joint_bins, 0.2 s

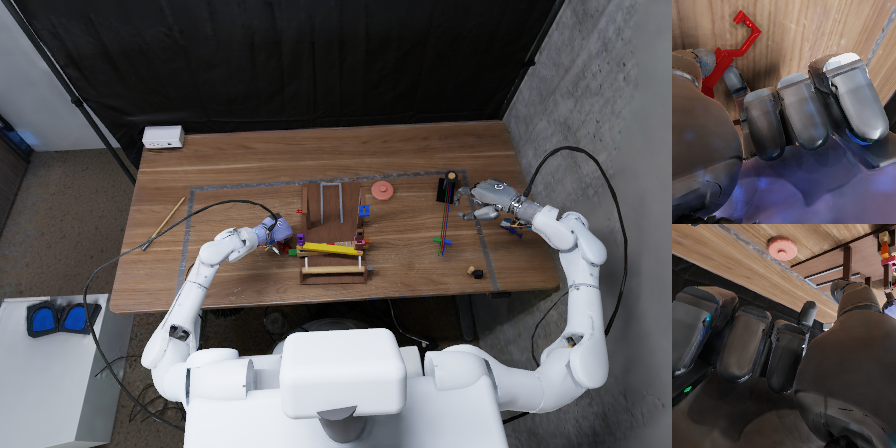R joints -69 -66 23 -82 0 50 36, 492 -369 274, 16 39 -91, -95 -20 -25, 21, tips -59 -151 235, -56 -177 234, -27 -148 136, -6 -149 133, 15 -156 127. L joints 43 41 22 -96 71 -37 -29, 531 177 7, 13 22 -97, 83 -56 -1, 8, tips -49 163 225, -50 180 226, -23 156 128, -5 159 123, 14 165 116. Camera -113 17 1304, 48 -2 -87, -4 -100 0

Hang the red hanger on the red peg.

128 128 128 128 128 128 128 63 128 128 128 128 128 128 128 128 128 128 128 128 128 128 128 128 128 128 128 128 128 128 0 128 128 128 128 128 128 128 128 128 128 128 128 128 128 128
